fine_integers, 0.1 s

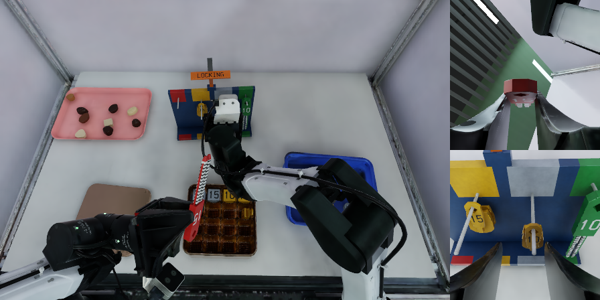R 469 -9 136, 99 8 -13, 7 -100 -1, 41. L 130 26 356, -15 -92 35, 63 -37 -69, 26. Camera 27 -23 737, 49 1 -87, 1 -100 0
46883,-944,13565,-23188,-744,-20311,4113,13045,2636,35565,6824,14035,-21614,2567

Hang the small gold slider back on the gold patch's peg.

47940,-1479,13210,-23368,-794,-20393,4020,13021,2632,35552,6843,14039,-21616,0
